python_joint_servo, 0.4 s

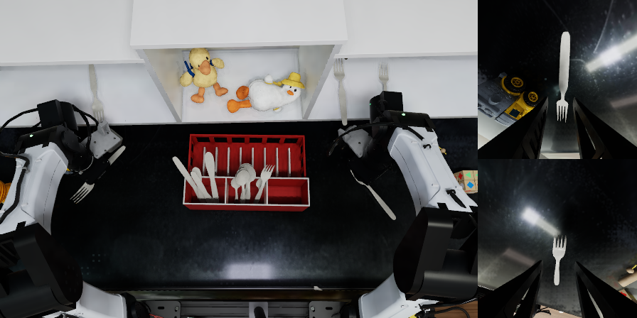R joints -5 112 79 -61 5 -43, 334 -298 53, -9 -9 -99, 61 -79 1, 42. L joints 17 108 76 -51 -5 56, 351 369 55, 9 12 -99, -62 -77 -15, 35. Camera 147 -3 848, 27 2 -96, 0 -100 -2
right.servo_j([-0.090, 1.954, 1.378, -1.073, 0.093, -0.754])
right.gripper.move(0.042)
left.servo_j([0.300, 1.877, 1.324, -0.886, -0.086, 0.975])
left.gripper.move(0.035)

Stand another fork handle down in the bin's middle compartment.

right.servo_j([-0.099, 1.983, 1.275, -0.935, 0.063, -0.738])
right.gripper.move(0.043)
left.gripper.move(0.036)
